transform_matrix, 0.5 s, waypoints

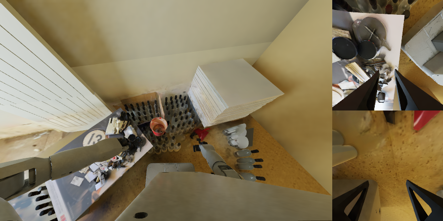R 323 -319 -153, 0 1 -100, 0 -100 -1, 89. L 287 333 128, -3 -6 -100, -72 -69 6, 35. Base. Camera 162 62 1003, 51 -1 -86, -1 -100 1
right matrix: 1.000 0.001 0.000 0.323 0.001 -1.000 0.006 -0.319 0.000 -0.006 -1.000 -0.153; gripper: 0.089
left matrix: 0.692 -0.722 -0.029 0.287 -0.722 -0.689 -0.060 0.333 0.024 0.062 -0.998 0.128; gripper: 0.035
base: 0.000 0.000 0.000

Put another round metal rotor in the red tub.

left matrix: 0.766 -0.642 -0.004 0.218 -0.642 -0.766 0.012 0.398 -0.011 -0.007 -1.000 0.104; gripper: 0.036
base: 0.000 0.000 -0.001
